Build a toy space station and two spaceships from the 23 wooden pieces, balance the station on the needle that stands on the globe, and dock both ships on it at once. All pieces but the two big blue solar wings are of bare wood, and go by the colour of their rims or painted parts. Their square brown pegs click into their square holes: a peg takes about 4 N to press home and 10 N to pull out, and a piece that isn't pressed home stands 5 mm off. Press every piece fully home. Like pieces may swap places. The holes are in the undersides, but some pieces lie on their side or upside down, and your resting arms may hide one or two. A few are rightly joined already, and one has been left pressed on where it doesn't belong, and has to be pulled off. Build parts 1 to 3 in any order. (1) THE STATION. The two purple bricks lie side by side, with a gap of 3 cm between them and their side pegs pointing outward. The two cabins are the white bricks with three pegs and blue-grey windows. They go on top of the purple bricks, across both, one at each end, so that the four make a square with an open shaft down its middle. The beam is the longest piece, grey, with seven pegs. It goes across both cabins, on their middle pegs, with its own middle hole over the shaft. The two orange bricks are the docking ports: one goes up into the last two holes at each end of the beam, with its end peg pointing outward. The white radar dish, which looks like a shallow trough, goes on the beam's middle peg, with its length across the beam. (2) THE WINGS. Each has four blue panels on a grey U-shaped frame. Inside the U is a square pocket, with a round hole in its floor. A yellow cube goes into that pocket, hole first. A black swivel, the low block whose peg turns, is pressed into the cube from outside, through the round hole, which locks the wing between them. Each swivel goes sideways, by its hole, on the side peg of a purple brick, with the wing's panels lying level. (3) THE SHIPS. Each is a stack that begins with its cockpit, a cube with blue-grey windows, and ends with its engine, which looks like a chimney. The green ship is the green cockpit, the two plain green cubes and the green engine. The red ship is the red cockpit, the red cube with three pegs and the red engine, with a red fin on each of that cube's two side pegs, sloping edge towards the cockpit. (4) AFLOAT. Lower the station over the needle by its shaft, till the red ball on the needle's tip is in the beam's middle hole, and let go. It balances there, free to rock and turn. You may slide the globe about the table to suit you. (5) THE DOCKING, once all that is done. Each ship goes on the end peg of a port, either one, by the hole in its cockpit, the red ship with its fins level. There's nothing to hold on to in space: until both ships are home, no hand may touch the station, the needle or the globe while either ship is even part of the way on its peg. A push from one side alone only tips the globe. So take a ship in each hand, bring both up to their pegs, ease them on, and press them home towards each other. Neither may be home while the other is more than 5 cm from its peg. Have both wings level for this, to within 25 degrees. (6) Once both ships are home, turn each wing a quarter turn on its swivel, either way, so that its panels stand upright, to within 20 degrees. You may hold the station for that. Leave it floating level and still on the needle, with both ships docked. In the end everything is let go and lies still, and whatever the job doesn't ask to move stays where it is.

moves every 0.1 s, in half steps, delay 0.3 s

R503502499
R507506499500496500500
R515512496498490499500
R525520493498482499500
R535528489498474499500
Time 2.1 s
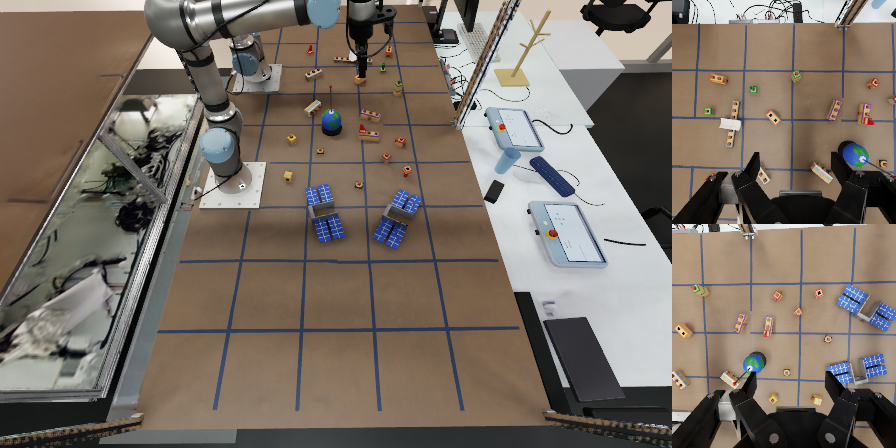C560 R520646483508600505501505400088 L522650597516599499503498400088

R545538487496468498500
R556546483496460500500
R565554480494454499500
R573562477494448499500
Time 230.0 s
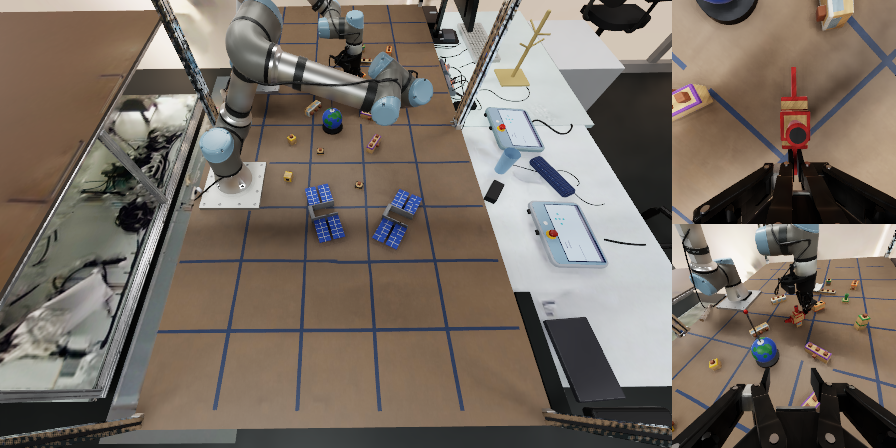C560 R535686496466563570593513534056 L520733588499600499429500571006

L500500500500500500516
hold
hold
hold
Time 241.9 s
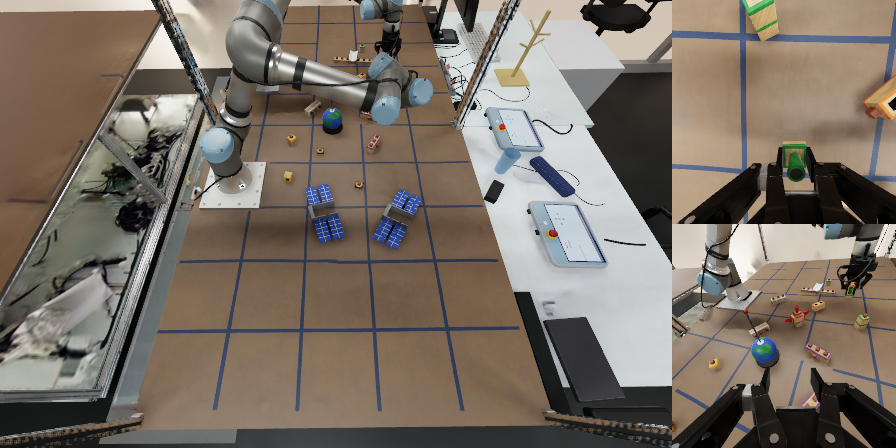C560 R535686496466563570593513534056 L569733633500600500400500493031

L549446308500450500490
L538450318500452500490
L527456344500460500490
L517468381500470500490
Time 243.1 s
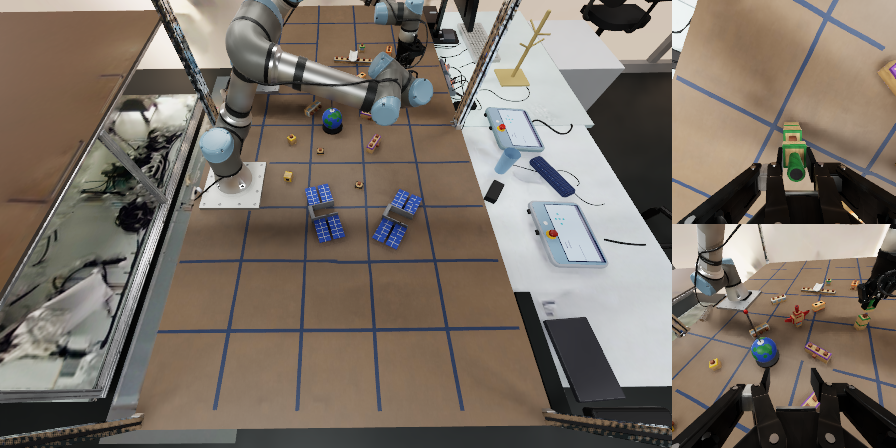C560 R535686496466563570593513534056 L580721590500600500411500454031

hold
L501506498
L501512498
L502516496
L502518496
L502520496502500501490
L500518496
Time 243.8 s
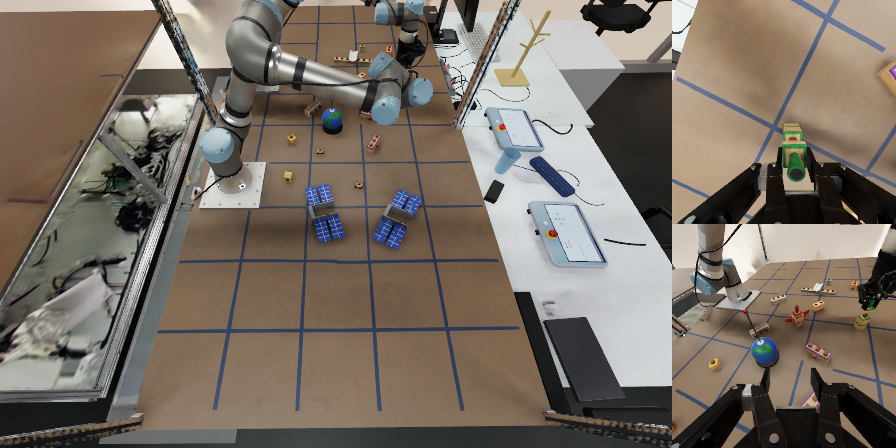C560 R535686496466563570593513534056 L580721589500600500411500454031

L499516497
L501512498
L500510500
L500506500
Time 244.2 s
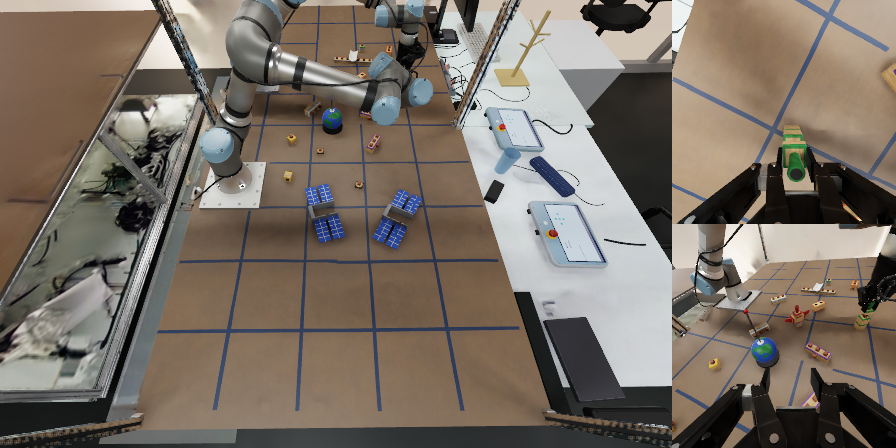C560 R535686496466563570593513534056 L581723589500600500411500454031

L500506500
L499504502
L499506502
L499506502
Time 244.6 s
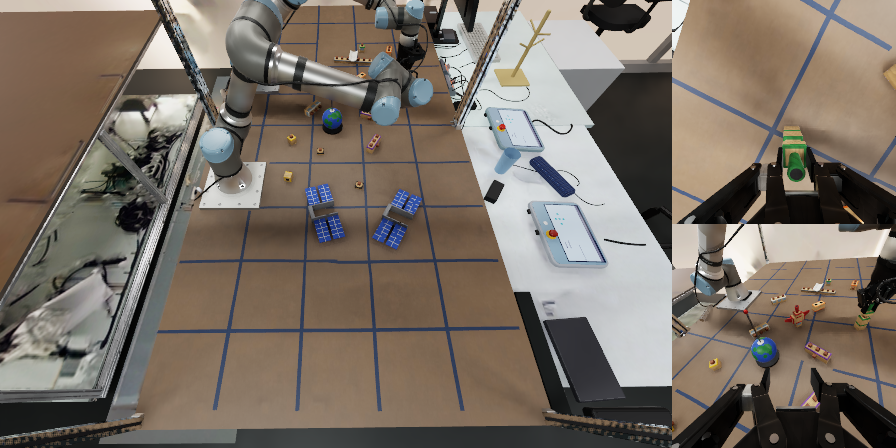C560 R535686496466563570593513534056 L581725589499600501411500454031

L499506502
L499506502
L499506502
L499506502
L499504502
L499504502
hold
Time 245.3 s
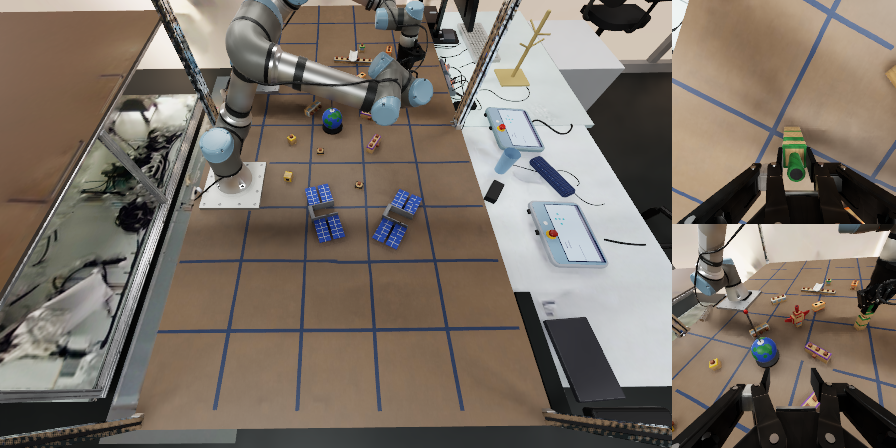C560 R535686496466563570593513534056 L581725589499600501411500454031

hold
L500502500
L500504500
L500504500
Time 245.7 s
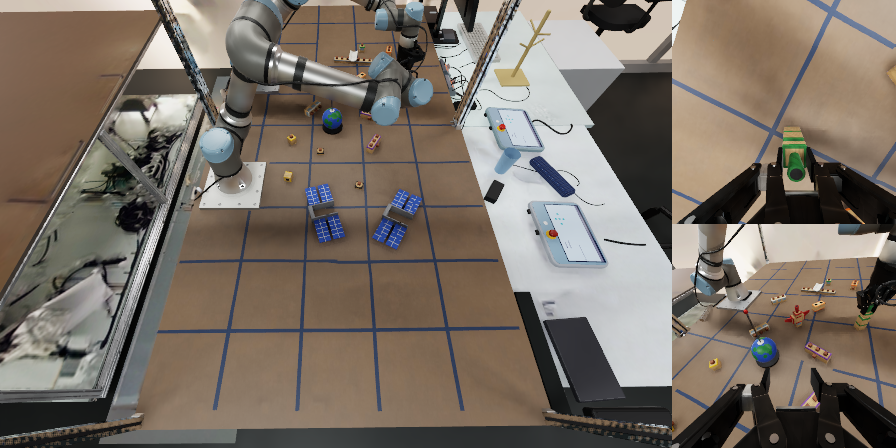C560 R535686496466563570593513534056 L581726589499600501411500454031

L500506500
L500506500
L500506500
L500506500
L500504500
L500504500
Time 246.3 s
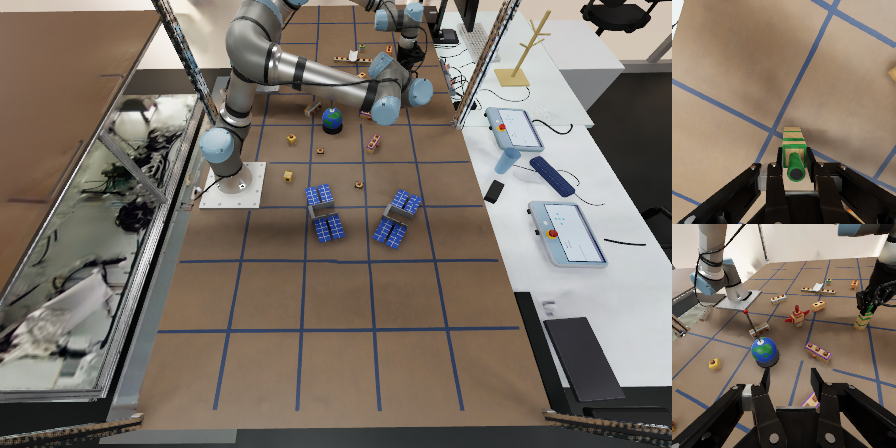C560 R535686496466563570593513534056 L581727589499600501411500454031

L500504500
L500504500
hold
L498504499
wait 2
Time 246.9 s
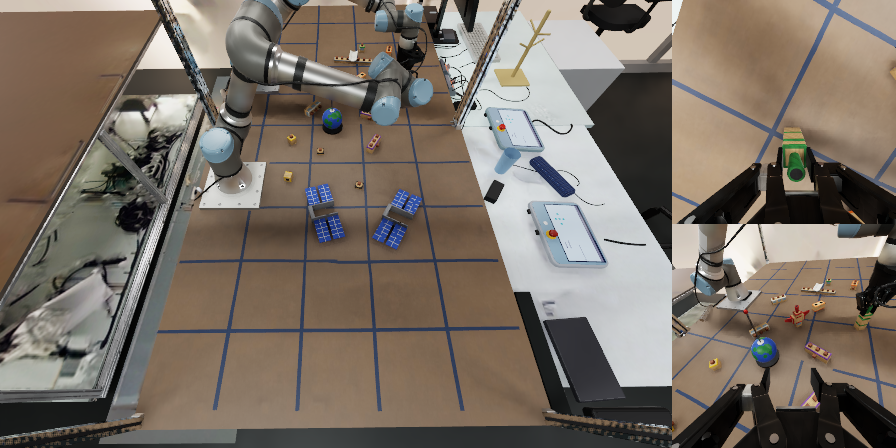C560 R535686496466563570593513534056 L581728589499600501411500454031

hold
L501500498
L501500498
hold
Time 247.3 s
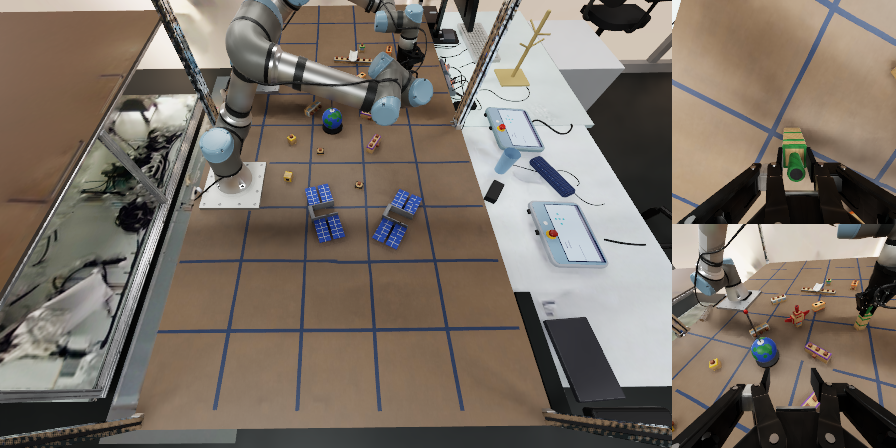C560 R535686496466563570593513534056 L581728589499600501411500454031

hold
L503500499
L503502499
hold
hold
L500502500
hold
L500504500
L500504500
L498504499
L498504499
L498504499
L497504501
L497504501
L497504501
L500500500
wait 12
L500466500
L500430500
L500432500
L500438500
L500458500
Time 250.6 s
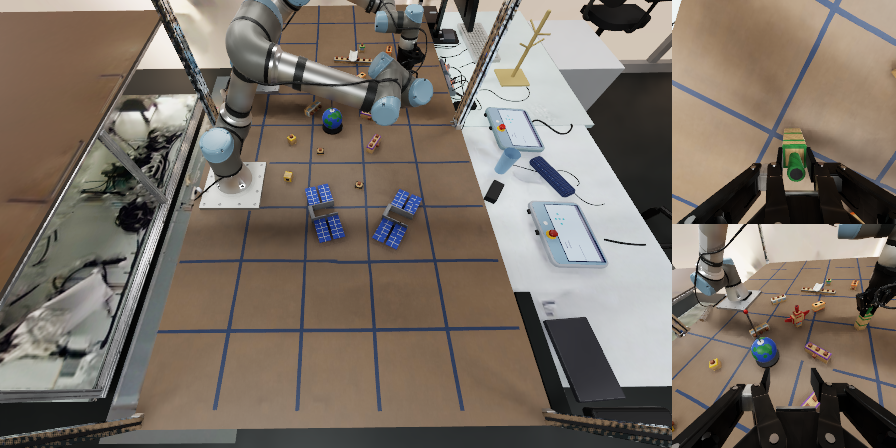C560 R535686496466563570593513534056 L581728589499600501411500454031

L500476500
L500484500
L500490500
L500492500
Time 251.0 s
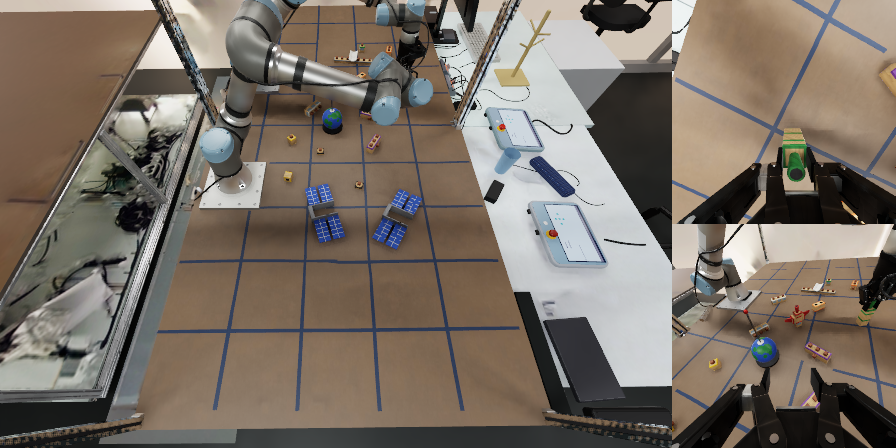C560 R535686496466563570593513534056 L581721589499600501411499454031

L500494500
hold
hold
hold
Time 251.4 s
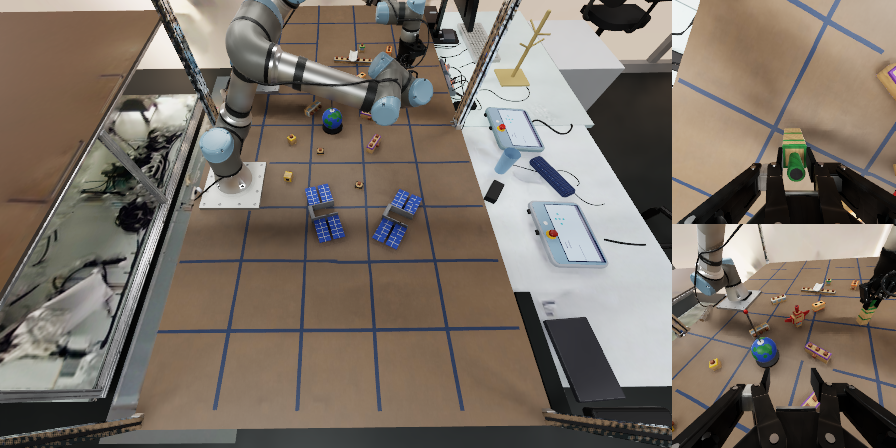C560 R535686496466563570593513534056 L581720589499600501411500454031

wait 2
L500502509
L500500535500504500490
L498496575500508500490
L492492623500514500490
L484488672500520500490
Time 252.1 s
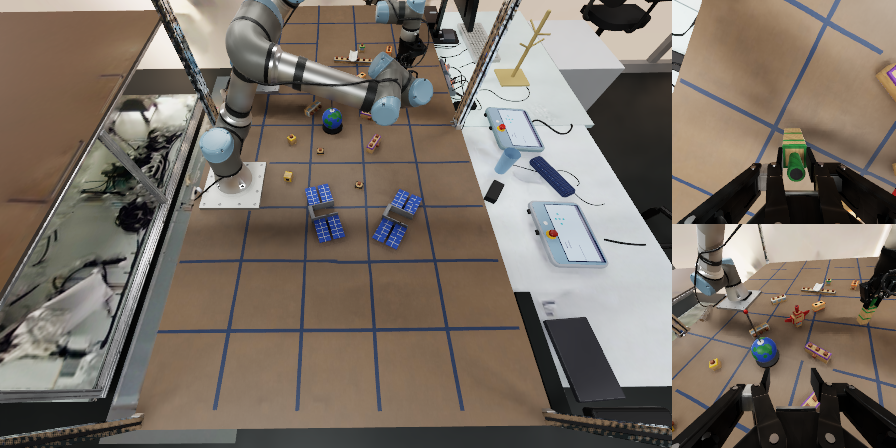C560 R535686496466563570593513534056 L581719589499600501411500454031

L472486715500526500490
L457484749500530500490
L461486699500524500490
L447486717500526500490
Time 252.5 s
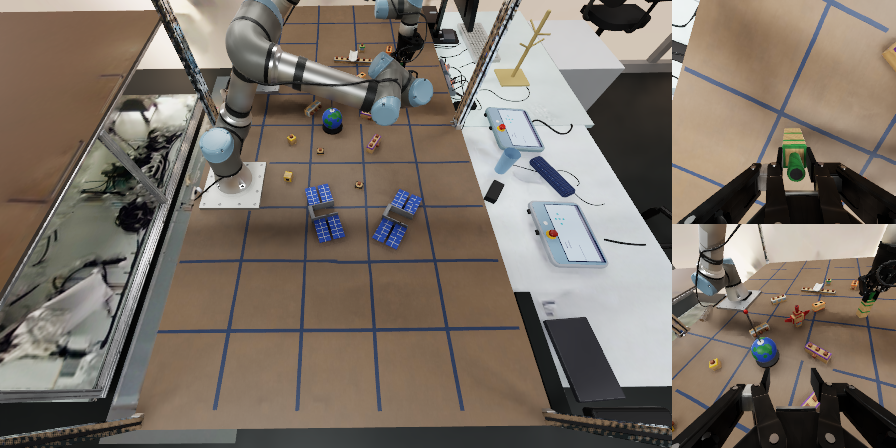C560 R535686496466563570593513534056 L580718602500600501409500459031

L431486729500528500490
L409484755500532500490
L422488704500526500490
L406488710500528500490
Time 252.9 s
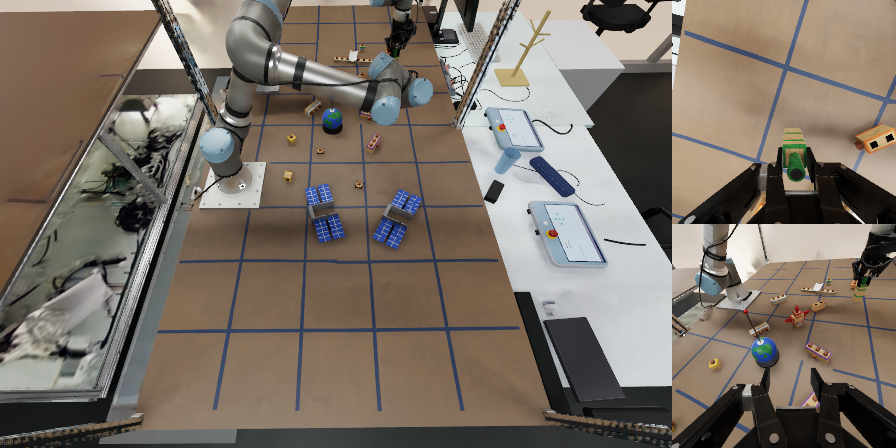C560 R535686496466563570593513534056 L576716628500600501405500469031

L395488707500530500490
L378488715500532500490
L368490713500532500490
L365490694500530500490
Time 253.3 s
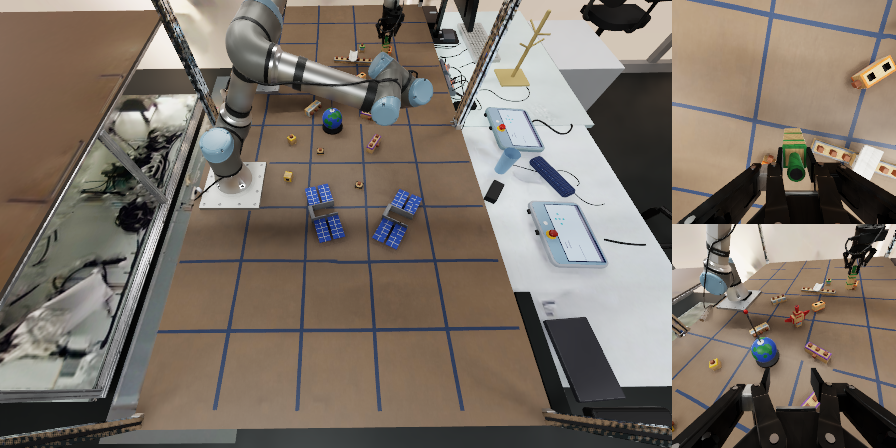C560 R535686496466563570593513534056 L566715655500600501402500481031

L375492668500528500490
L392494632500522500490
L419498596500518500490
L446500559500512500490
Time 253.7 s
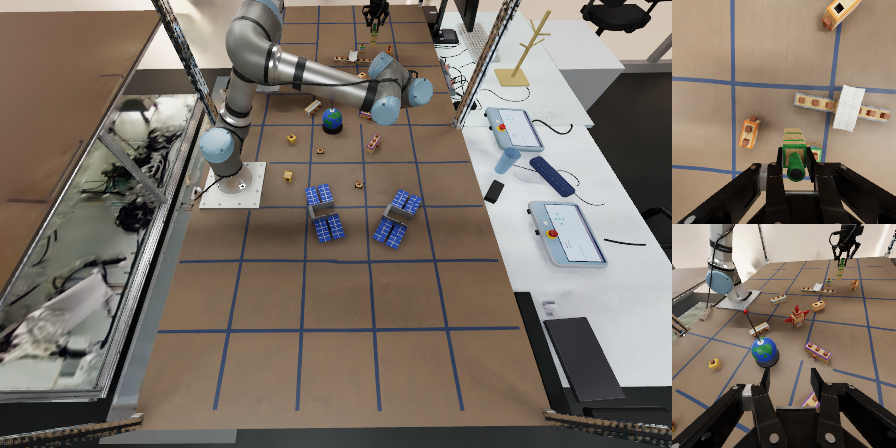C560 R535686496466563570593513534056 L551713681500600501400500494031

L468500534500506500490
L483502519
L492502509
L496502505
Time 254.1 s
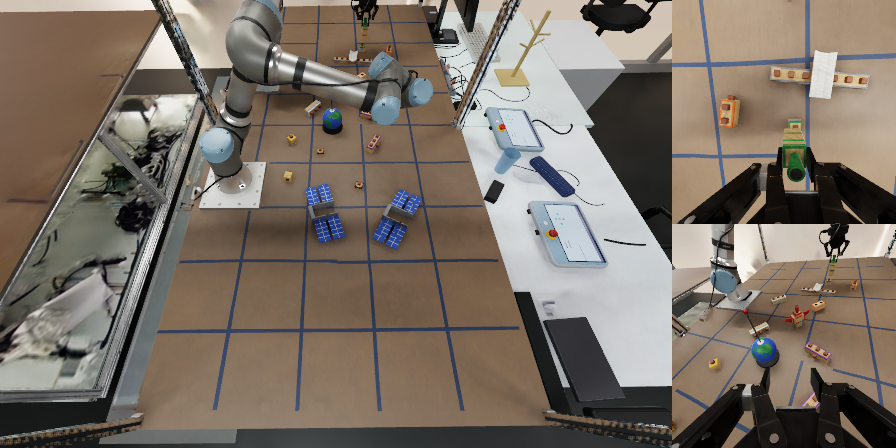C560 R535686496466563570593513534056 L541712693500600501400500502031

L497502503
hold
hold
hold
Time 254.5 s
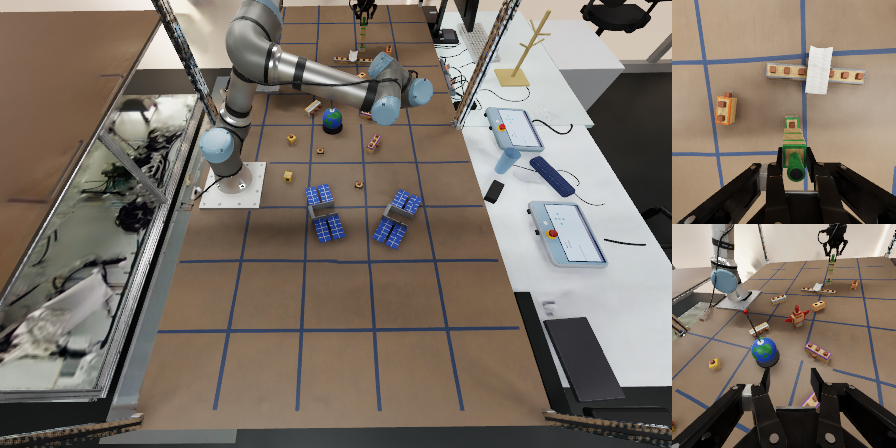C560 R535686496466563570593513534056 L539712695500600501400500503031

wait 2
L501504494
L500510489
L500514485
L502518481
L502518481
L501518483
L501516483
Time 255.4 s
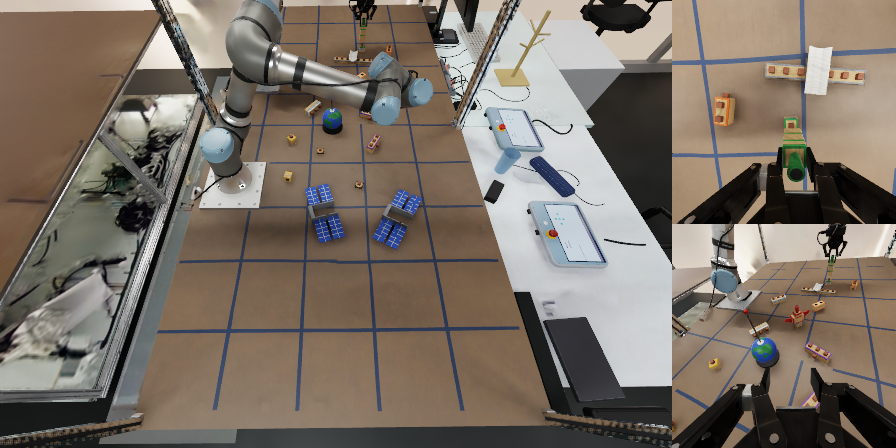C560 R535686496466563570593513534056 L539713694500600501400500503031

L501514487
L500514489
L501512494
L500512496
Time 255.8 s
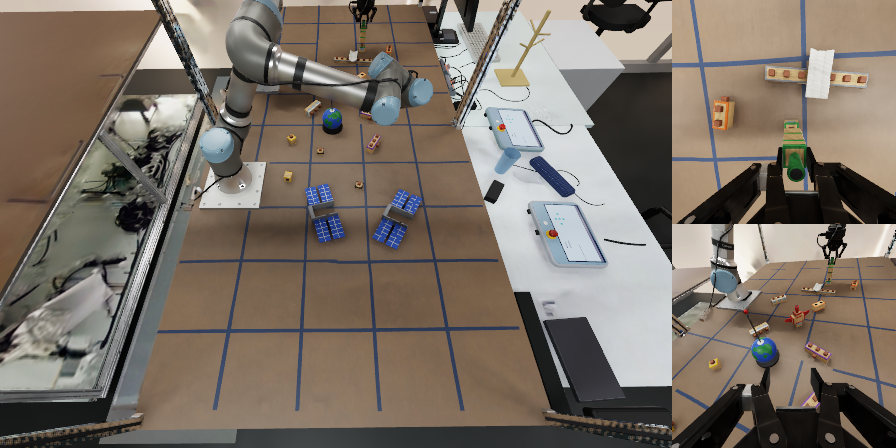C560 R535686496466563570593513534056 L539715693500600501400500503031

L501510498
L501508498
L501508498
L501508498
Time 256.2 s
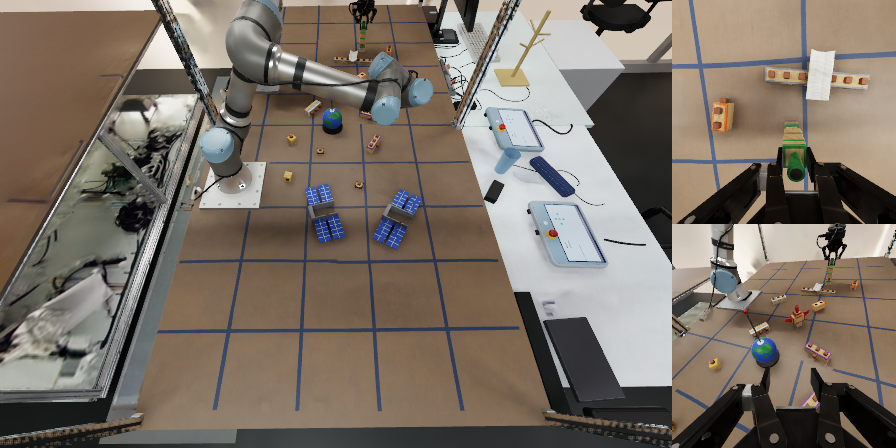C560 R535686496466563570593513534056 L539716692500600501400500503031

L501508498
L501508498
L501506498
L501504498
L500502500
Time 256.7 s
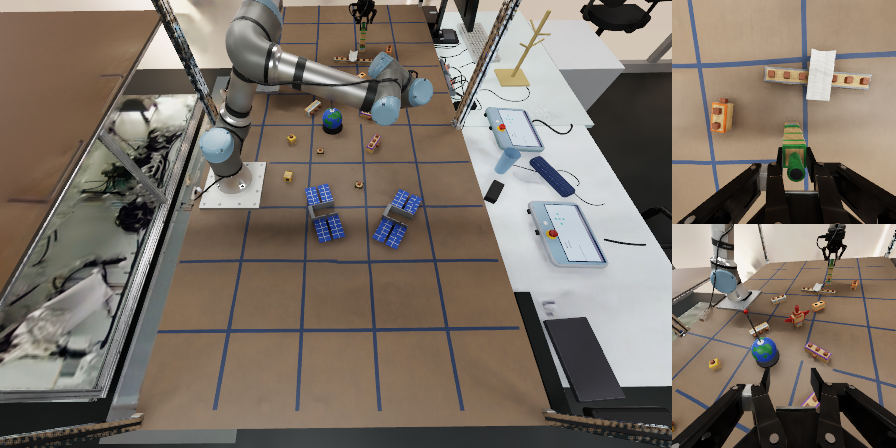C560 R535686496466563570593513534056 L539717692500600501400500503031

L500502500
hold
L500502500
hold
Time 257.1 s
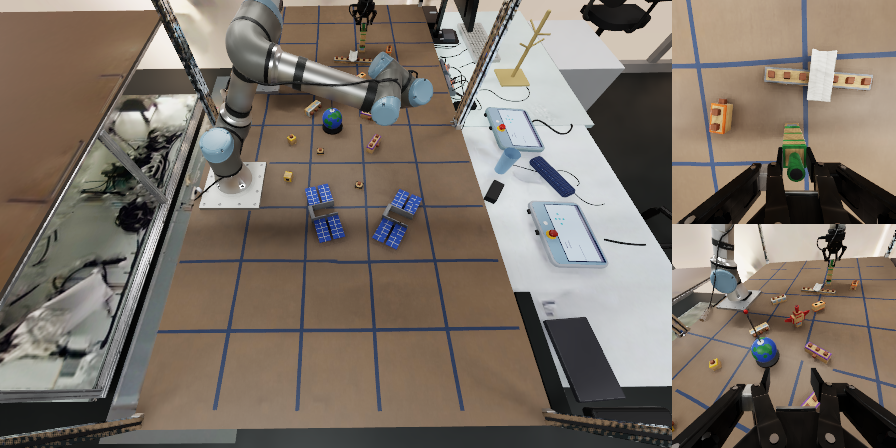C560 R535686496466563570593513534056 L539718691500600501400500503031

L500504500
L500506500
L499506502
L499506502
L499506502
L499506502
L500504500
L498504499
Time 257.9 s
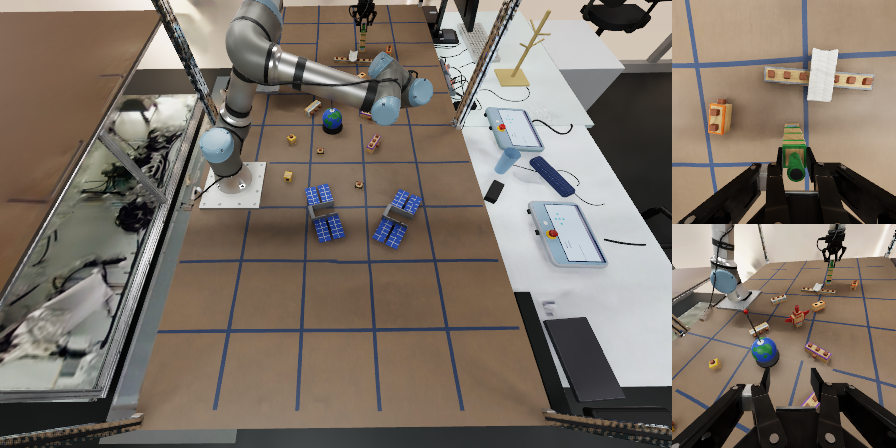C560 R535686496466563570593513534056 L539719691500600501400500503031

L498504499
L498504499
hold
hold
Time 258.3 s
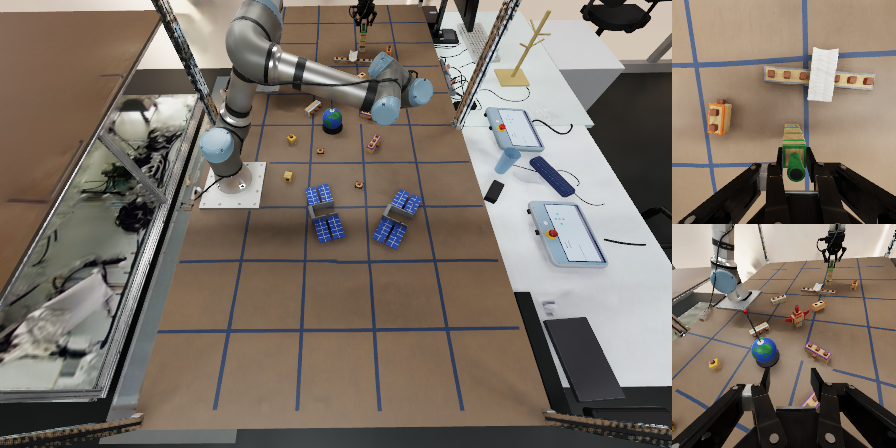C560 R535686496466563570593513534056 L539719691500600501400500503031

L499502502
L499502502
L499502502
hold
L500502500
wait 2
L500500500
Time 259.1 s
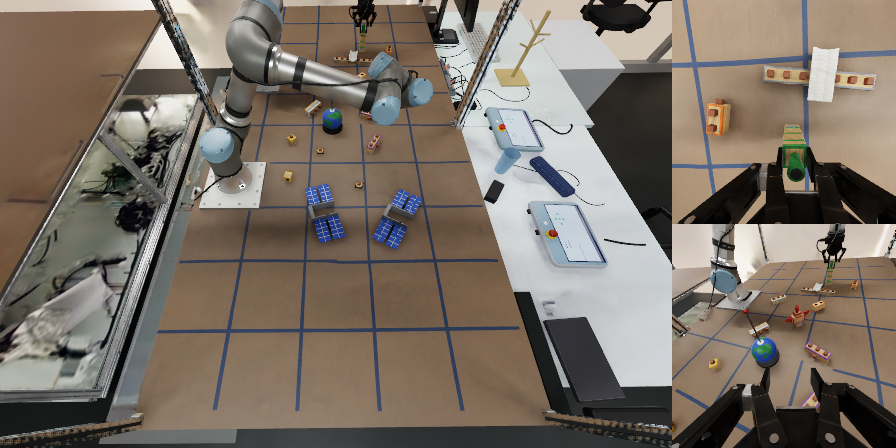C560 R535686496466563570593513534056 L539720691500600501400500503031

L500502500
hold
hold
hold
L500502500
L500500500
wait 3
L500500500500500500525
L500500500500500500525
L500500500500500500525
L500500500500500500525
L500500500500500500522
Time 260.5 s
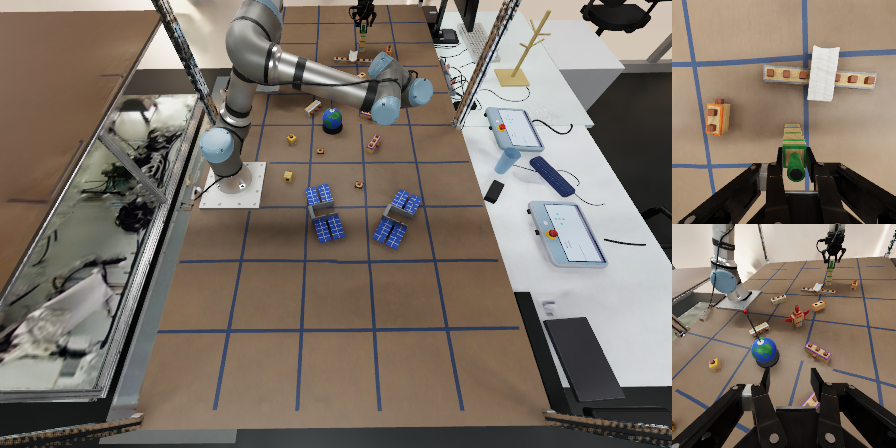C560 R535686496466563570593513534056 L539720692500600501400500503031

L500500500500500500506
hold
hold
hold
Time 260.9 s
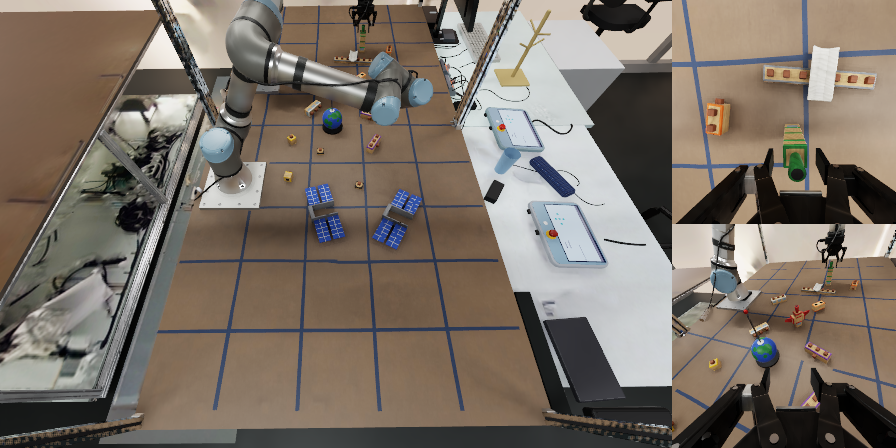C560 R535686496466563570593513534056 L539720692500600501400500503056

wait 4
L500476500
L500450500
L500426500
L502404501
L502422501
L502442501
L502464501
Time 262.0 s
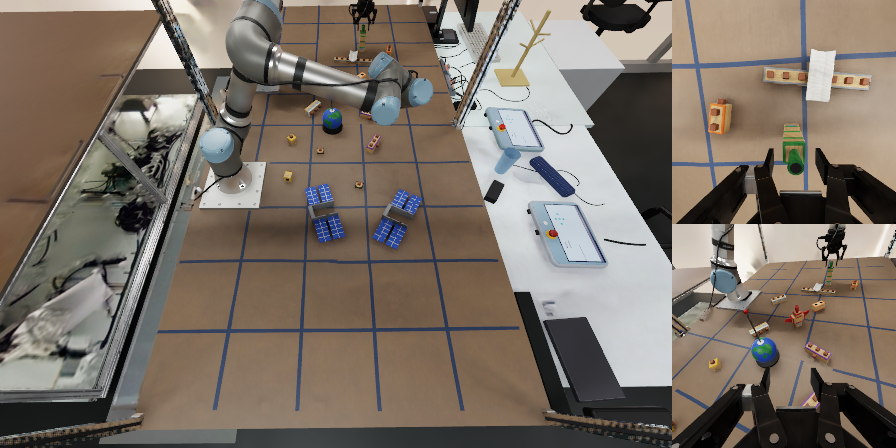C560 R535686496466563570593513534056 L539717691500600500400500503055

L502480501
L502488501
L500490500
L500492500
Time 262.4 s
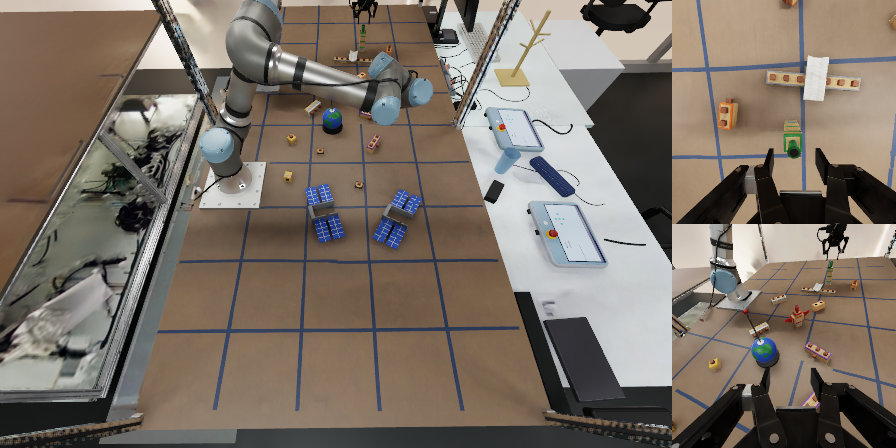C560 R535686496466563570593513534056 L539709691500600500400500503055

L500496500
hold
hold
hold
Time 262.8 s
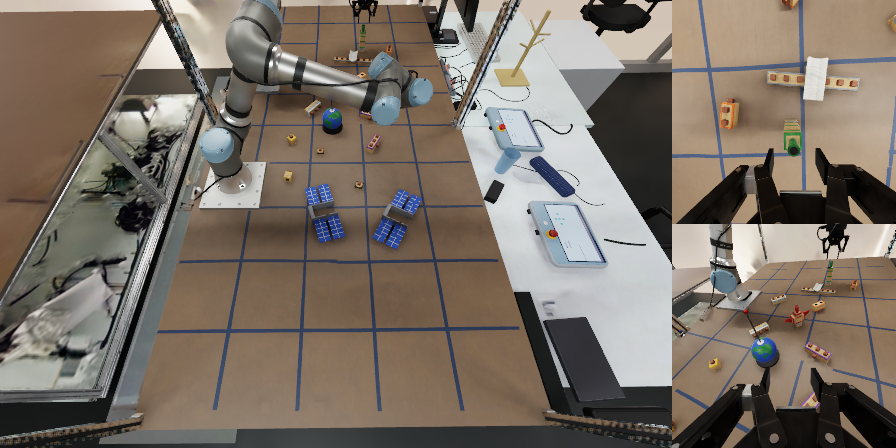C560 R535686496466563570593513534056 L539708692500600501400500503055

hold
R500502500499498497500
R500508500501492494500
R499518502499484487500
R497530503499474478500
R497546503498464469500
R496558505500454461500
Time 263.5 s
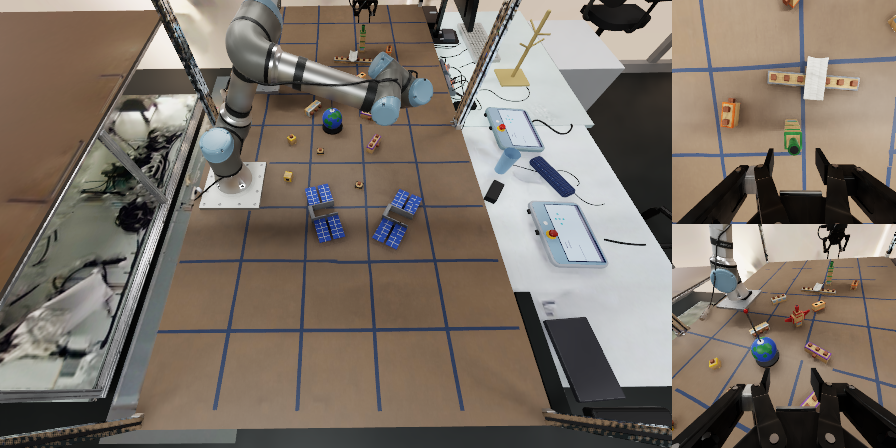C560 R535686496466563569593512535056 L539708692500600501400500503055

R498570506499444452500
R498578506500434445500
R500586504500424439500
R502592505499416436500
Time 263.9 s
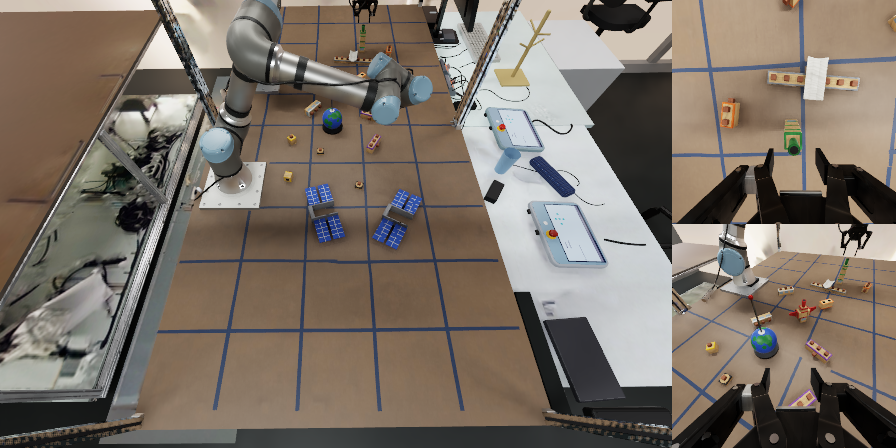C560 R535691497465568564588502547056 L539708692500600501400500503055

R507596505500408435500
R509598504498402434500
R514598504498396434500
R516596503496392435500
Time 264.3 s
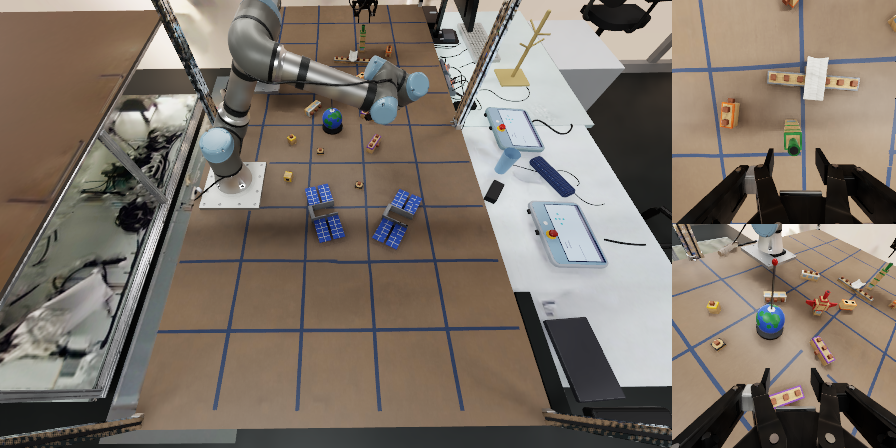C560 R535700497465577553568482571056 L539708692500600501400500503055

R518592504495390437500
R523586503494390439500
R524580504491390441500
R526574505489392445500
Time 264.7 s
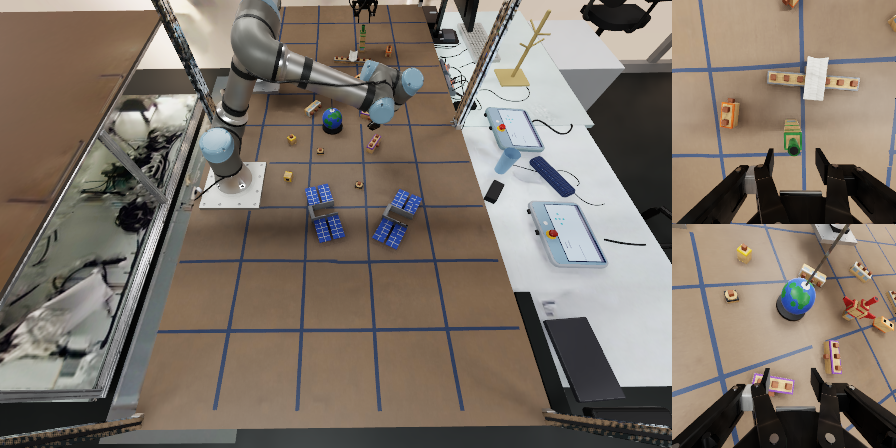C560 R536712498469587538525469592056 L539708692500600501400500503055

R526566505487394451500
R525560507485398454500
R525552507484404461500
R524544506485412465500
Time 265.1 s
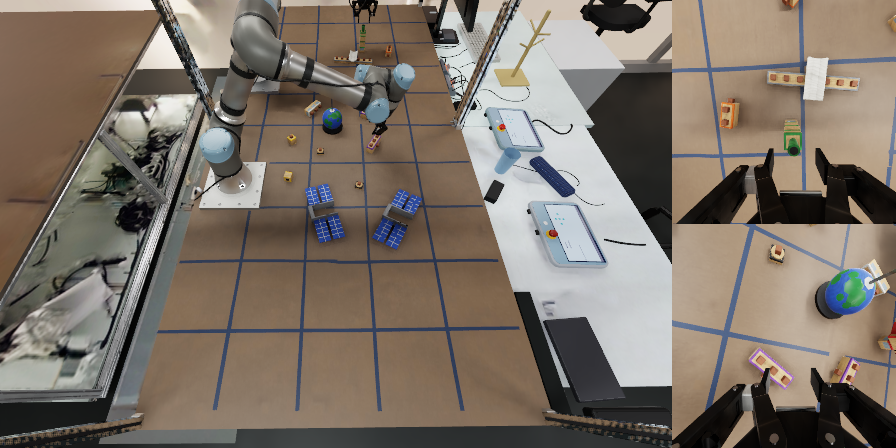C560 R539722498478595523474472592056 L539708692500600501400500503055

R521538507485420469500
R519530506485430474500
R515524505485440478500
R513518506487454484500
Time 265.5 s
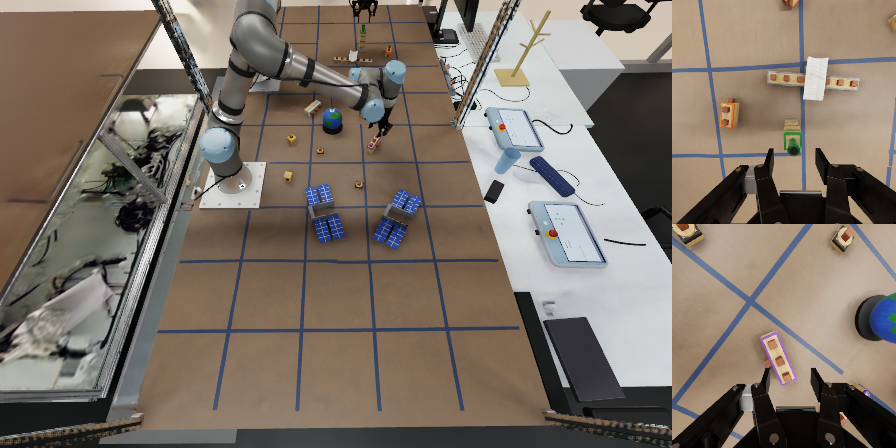C560 R542728499489599510435485575056 L539708692500600501400500503055

R509514504491466490500
R506510502494478493500
R502508501497488497500
R500506500499494497500
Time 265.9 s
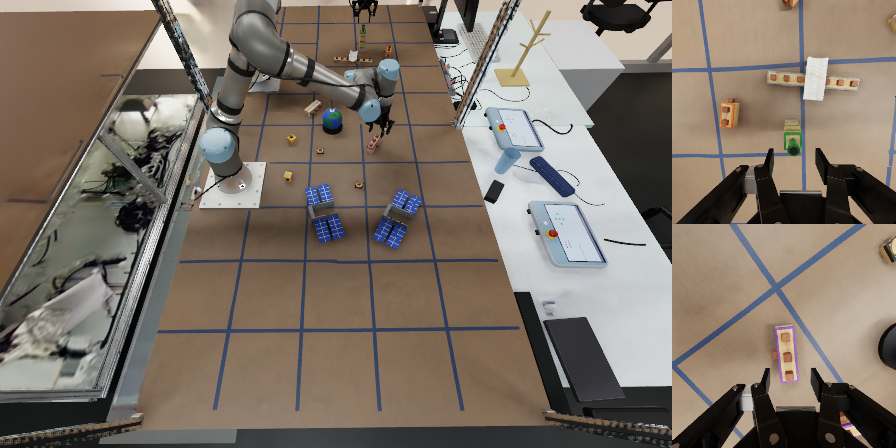C560 R544731499497600502417497556056 L539708692500600501400500503055

R500504500
hold
hold
hold
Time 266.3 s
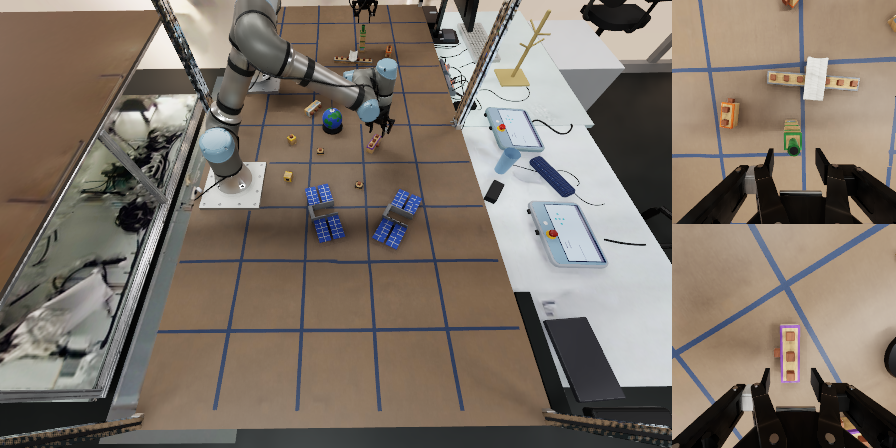C560 R545731500499600500414499550056 L539708692500600501400500503055

hold
R500508504
R501518507
R502526510
R502530510
R503534508
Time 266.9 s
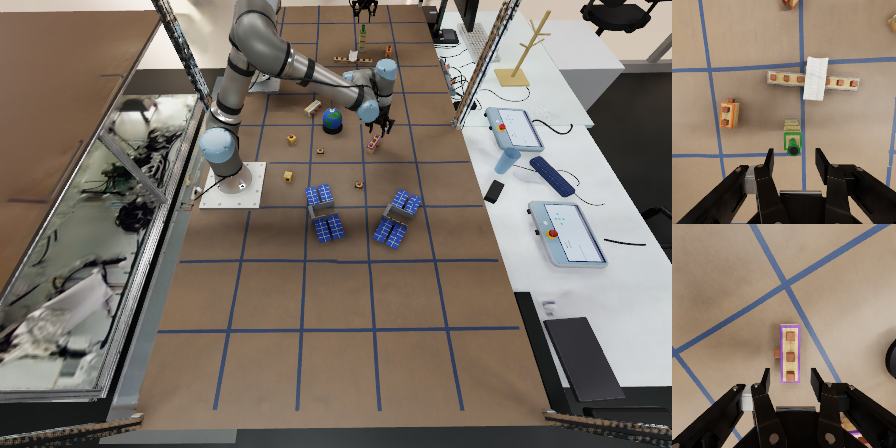C560 R545732500500600500413500550056 L539708692500600501400500503055

R502536505
R501536503
R502536501
R500534500
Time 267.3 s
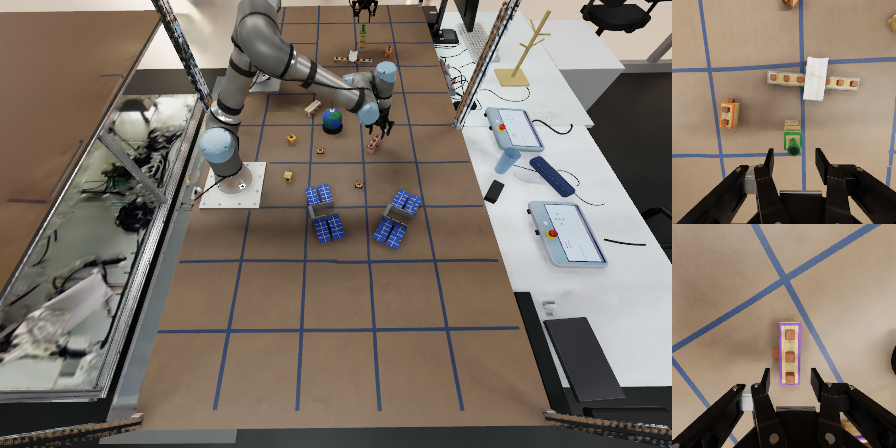C560 R545735501500600500413500550056 L539708692500600501400500503055

R500530500
R500526500
R500520500
R500514500
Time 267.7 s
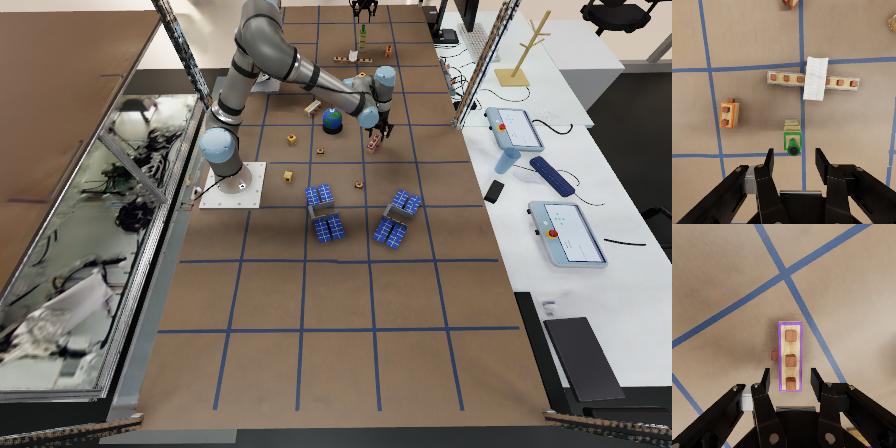C560 R545740501500600500413500550056 L539708692500600501400500503055

R500510500
R500506500499500502460
R500504500499500502460
R500502500500500500460
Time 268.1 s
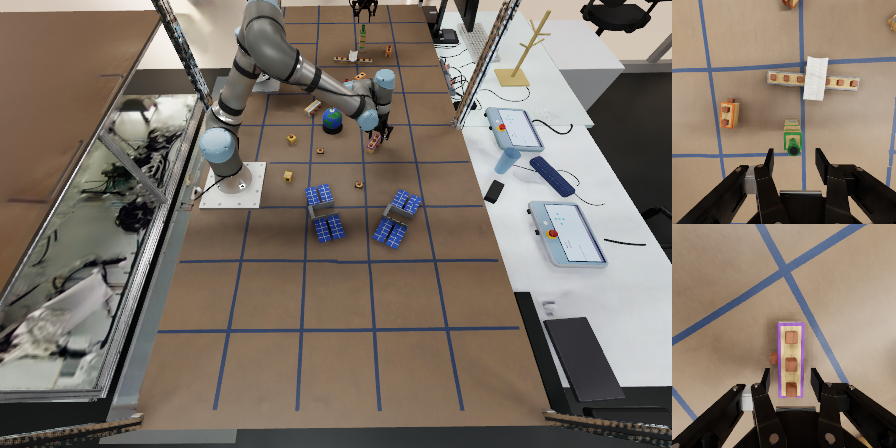C560 R545742501500600500413500550056 L539708692500600501400500503055

hold
R500500500500500500460
R500500500500500500468
R500500500500500500468
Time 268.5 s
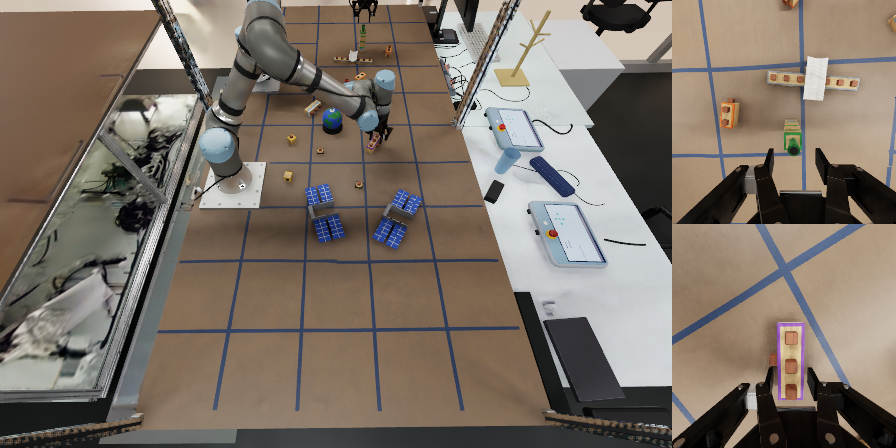C560 R545743501499600500413499550040 L539708692500600501400500503055

R500500500500500500468
hold
hold
hold
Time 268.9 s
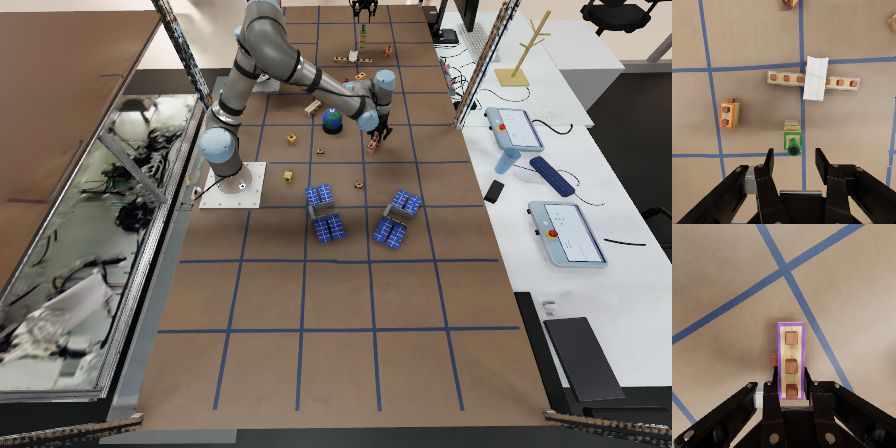C560 R545743501499600500413499550032 L539708692500600501400500503055

hold
R500460500
R500420500
R500420500
R502430501
R502456501
R502474501
R502486501
R502496501
